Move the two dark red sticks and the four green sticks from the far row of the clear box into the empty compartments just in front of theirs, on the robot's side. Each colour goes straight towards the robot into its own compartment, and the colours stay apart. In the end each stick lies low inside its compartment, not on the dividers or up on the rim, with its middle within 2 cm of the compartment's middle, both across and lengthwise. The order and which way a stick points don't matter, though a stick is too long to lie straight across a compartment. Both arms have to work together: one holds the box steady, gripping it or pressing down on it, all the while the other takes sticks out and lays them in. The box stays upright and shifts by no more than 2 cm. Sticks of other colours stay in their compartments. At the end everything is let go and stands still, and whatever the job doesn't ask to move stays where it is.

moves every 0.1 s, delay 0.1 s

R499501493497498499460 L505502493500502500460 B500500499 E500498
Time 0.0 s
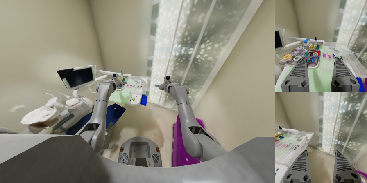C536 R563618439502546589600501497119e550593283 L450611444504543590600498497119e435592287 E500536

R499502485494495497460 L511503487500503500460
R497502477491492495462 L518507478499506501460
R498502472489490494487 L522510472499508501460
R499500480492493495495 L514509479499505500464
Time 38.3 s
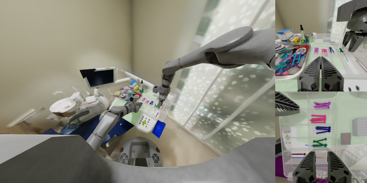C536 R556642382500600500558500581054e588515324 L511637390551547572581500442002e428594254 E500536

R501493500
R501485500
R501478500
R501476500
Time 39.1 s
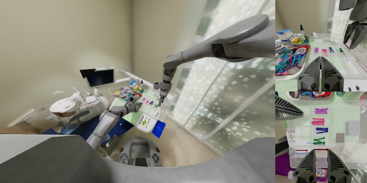C536 R557633383501600500558499581054e589510323 L511637390551547572581500442002e428594254 E500536

R498499497
R498499498
R498499498
R498499499
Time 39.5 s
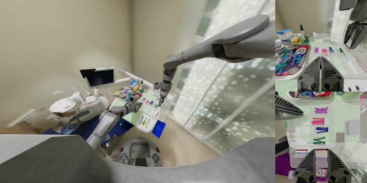C536 R557633383500600500558500581054e590510323 L511637390551547572581500442002e428594254 E500536

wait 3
R495498491
R490496483
R486495476
R484496472501499500500
R489497479
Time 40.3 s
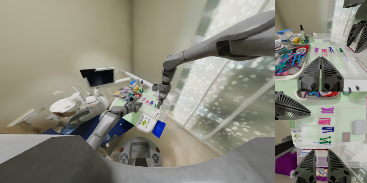C536 R552632374500600500558500581054e592508322 L511637390551547572581500442002e428594254 E500536

R489499479
R485500474
R490500481
R494503489
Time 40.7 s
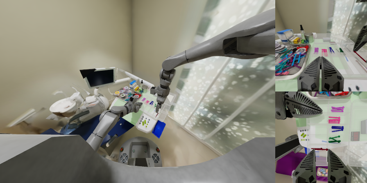C536 R547633364500600500557500582054e594507320 L511637390551547572581500442002e428594254 E500536

R494507491
R494513493
R496518496
R498517498
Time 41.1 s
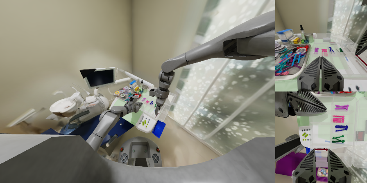C536 R545636361500600500557500582054e595508320 L511637390551547572581500442002e428594254 E500536

R501515500
R503511501
R503507501
R503504502500499499514
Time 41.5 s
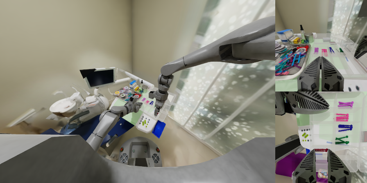C536 R544640361500600500557500582054e594511321 L511637390551547572581500442002e428594254 E500536

R503503502500499499507
R503503500
R503503499
R503502500
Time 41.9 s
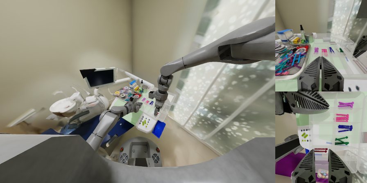C536 R544641361500600500557500582061e594511321 L511637390551547572581500442002e428594254 E500536

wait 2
R500494500
R500486500
R500480500
R498477501
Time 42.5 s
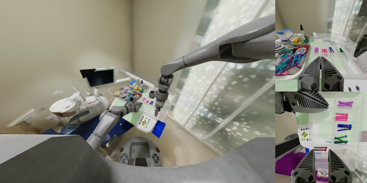C536 R545639361501600500556500583061e594510321 L511637390551547572581500442002e428594254 E500536

R494479509498501503495
R491483517495501504495
R493489523495501504492
R492494518496501504492
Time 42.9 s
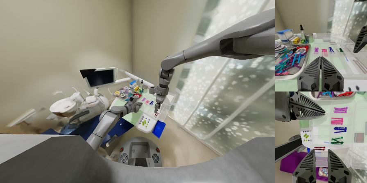C536 R544632365497600495557506582054e592508322 L511637390551547572581500442002e428594254 E500536

R493497514496501503492
R494498512497500502492
R496500510498500502494
R497500506
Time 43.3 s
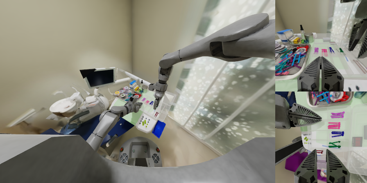C536 R541630370493599490557512581040e587510324 L511637390551547572581500442002e428594254 E500536

R498501506498500501500
R497501506498500501500
R496501507498501502500
R497501506
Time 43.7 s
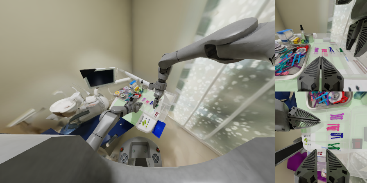C536 R541631373491599487558516580039e584511325 L511637390551547572581500442002e428594254 E500536

R498502505
R499501502
hold
hold
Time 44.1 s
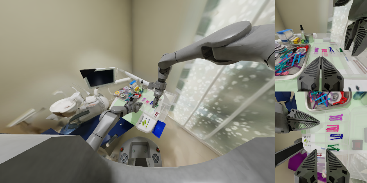C536 R540631374490599486558517580039e582513325 L511637390551547572581500442002e428594254 E500536

hold
R500508500499500500500
R500516500
R498520498
R498520497
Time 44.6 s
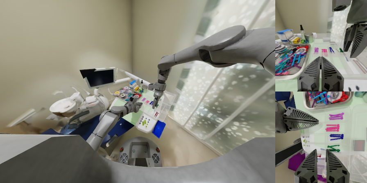C536 R540635374490598485558518580039e581515326 L511637390551547572581500442002e428594254 E500536

R499516498
R498513499
R499508500
R499504500
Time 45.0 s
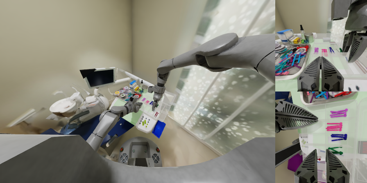C536 R540640374490598485558518580039e580519326 L511637390551547572581500442002e428594254 E500536

R500502501
hold
R503500504
R505500506
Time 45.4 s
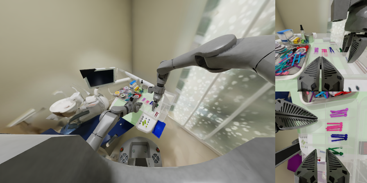C536 R540641374490598485558518580039e580520326 L511637390551547572581500442002e428594254 E500536

R504500507
R503500505
R502500503
hold
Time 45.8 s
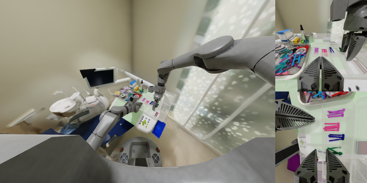C536 R541641376490598485558518580039e579521326 L511637390551547572581500442002e428594254 E500536

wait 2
R500495500
R499490499
R499482499
R499478500
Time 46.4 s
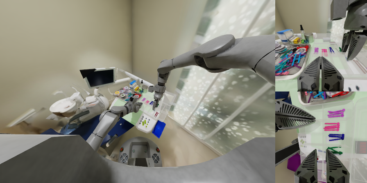C536 R542639376491598485557518580039e580519326 L511637390551547572581500442002e428594254 E500536

R498478501
R497479501
R501485507503499500523
R507491514505498498523e506496499
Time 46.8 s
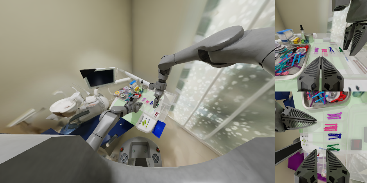C536 R543633376492599486557516580044e581515326 L511637390551547572581500442002e428594254 E500536

R508496517506497497511e504499499
R509500513505498497500
R507501510504498498500
R506500510504498498500
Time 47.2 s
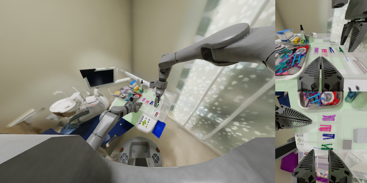C536 R546632382496600493555508583061e582514325 L511637390551547572581500442002e428594254 E500536

R505499508503498498500
R503498506
R502499506502499499500
R502499507503499499500
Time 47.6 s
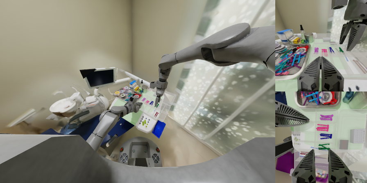C536 R548632385498600496553504584061e583514325 L511637390551547572581500442002e428594254 E500536

R503500506503499499500
R502500506
R500499505502500500500
R500499503
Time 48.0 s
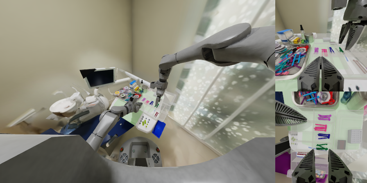C536 R550633387500600499553501585061e583514325 L511637390551547572581500442002e428594254 E500536

R498499500
R497498499
R497498499
R496498499
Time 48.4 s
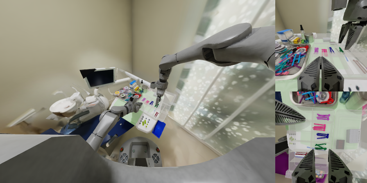C536 R551633387501600500552500585061e583514325 L511637390551547572581500442002e428594254 E500536

R497497501
R499498501
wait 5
R499507500500499500500
R498515501500498500500
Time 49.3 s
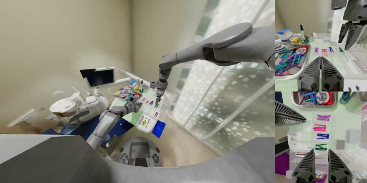C536 R550633387500600500553500585061e583514325 L511637390551547572581500442002e428594254 E500536

R499520499
R502521498
R504517498
R504514499
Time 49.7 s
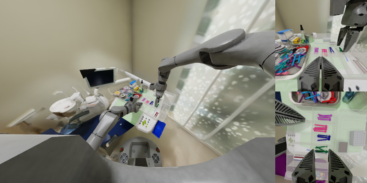C536 R549638387499600500552500586061e582517325 L511637390551547572581500442002e428594254 E500536

R504510499
R504509499
R504507500
R504506500
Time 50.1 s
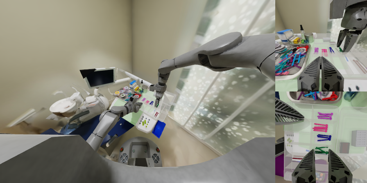C536 R549641387499600500552500586061e582519325 L511637390551547572581500442002e428594254 E500536

R504505499
R504504499
R504504499500499499495
R504504499500499499495
R502503498499499499492
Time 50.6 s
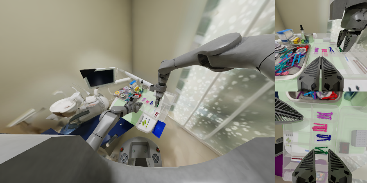C536 R549641388500600500551500586057e582519325 L511637390551547572581500442002e428594254 E500536

R501502499499500499492
R500501500500500500492
R501501500500500500495
R501500500500500500495
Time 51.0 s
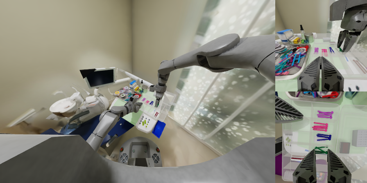C536 R549642387500600500551500586052e582520325 L511637390551547572581500442002e428594254 E500536

R501497500500500500506
R500493500
R500486500
R499481500
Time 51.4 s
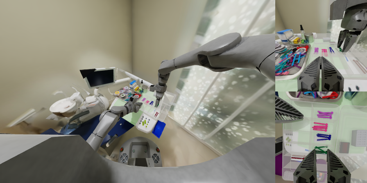C536 R550641387500600500551500586047e582519325 L511637390551547572581500442002e428594254 E500536

R499478501
R499478501
R500500500
R500500500
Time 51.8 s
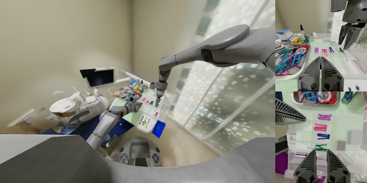C536 R550635388501600500550500586047e583515325 L511637390551547572581500442002e428594254 E500536

R499498498
R499496499
R499497500
R499494500
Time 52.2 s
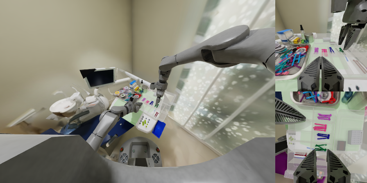C536 R550635387500600500550500586047e583515325 L511637390551547572581500442002e428594254 E500536

R499490500
R499491500
R499493500
R499495499
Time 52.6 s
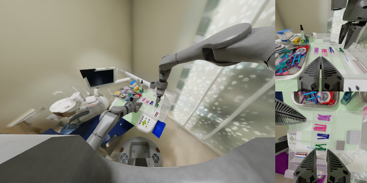C536 R550633388500600500550500586047e583514325 L511637390551547572581500442002e428594254 E500536

R499496499
R499497499
R499497499
R499497500
R499498500
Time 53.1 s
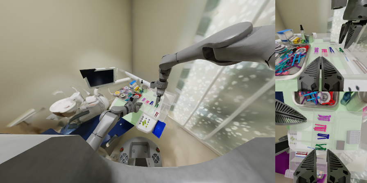C536 R550633387500600500551500586047e583513325 L511637390551547572581500442002e428594254 E500536

hold
hold
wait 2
R500500499500502500515
R500500498500504499515
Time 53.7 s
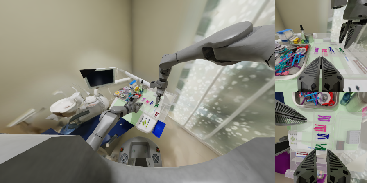C536 R550632387500600500551500586050e583513325 L511637390551547572581500442002e428594254 E500536

R499500499500504500507
R498501498500503500500
R499502498
R499503498
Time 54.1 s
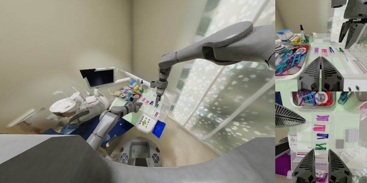C536 R550631387501600500555499583061e583513325 L511637390551547572581500442002e428594254 E500536

R498503498
R498502498
hold
hold
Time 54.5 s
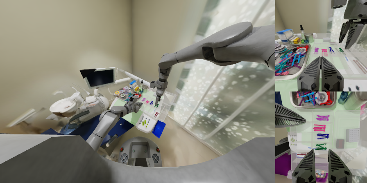C536 R550632387501600500555500583061e583514325 L511637390551547572581500442002e428594254 E500536

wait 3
R501510499500502500500
R501519498500504500500
R502522497500503500500
R502520498
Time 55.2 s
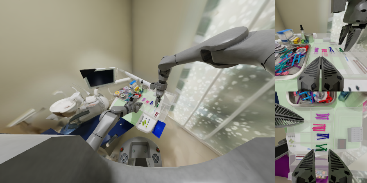C536 R550636386501600500558499582061e583516325 L511637390551547572581500442002e428594254 E500536

R501514500
R500510501
R500507500
R500505500
